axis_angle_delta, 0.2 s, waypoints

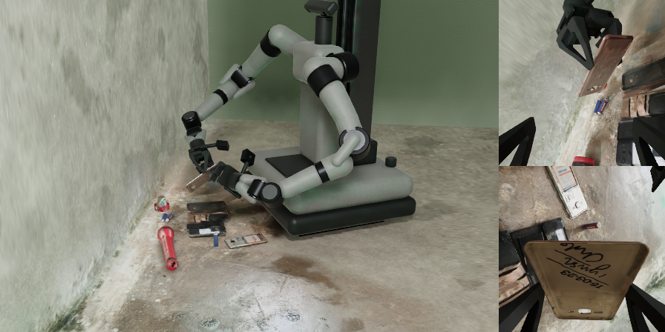R 392 -64 183, -4 76 -64, 38 61 70, 68. L 384 92 228, 26 -95 -17, -75 -8 -66, 81. Camera 839 1715 882, -30 -89 -34, -95 32 0

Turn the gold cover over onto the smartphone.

right position: 0.2 1.5 1.9; rotation: 0.81 0.55 -0.20 9.7; gripper: 5.8
left position: 0.8 -0.9 0.9; rotation: -0.76 -0.66 0.02 4.0; gripper: 8.2
